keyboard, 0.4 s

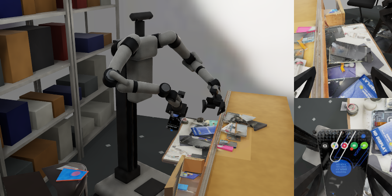R 176 717 1680, 8 79 61, 94 15 -30, 71. L 375 705 1685, -45 43 -78, -86 3 51, 89. Base. Camera 862, 0 34 94, 100 0 0

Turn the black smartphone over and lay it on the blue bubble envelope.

R> d24 r22 s9 i18 e9 l11 x41 L> a55 r1 w34 k9 e2 j6
